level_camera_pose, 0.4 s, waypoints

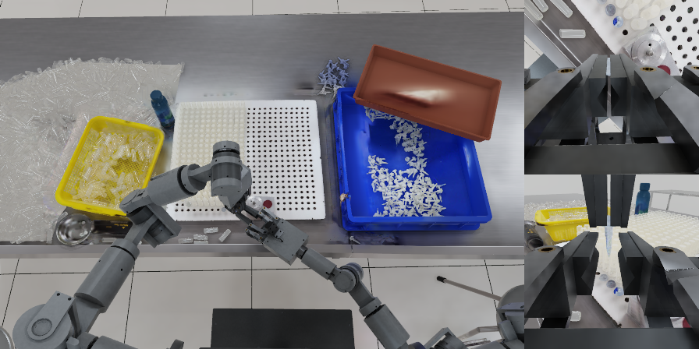R -78 1128 398, -78 15 61, 61 -1 79, 17. L -88 1096 406, 1 100 1, 62 -1 79, 2. Camera 1271, -2 91 42, 100 2 0
R480782350422515561561499579017 L478774351501600501562499579002

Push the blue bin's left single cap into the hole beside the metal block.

R489784344425527560562499578018 L478774351501600501562499579000
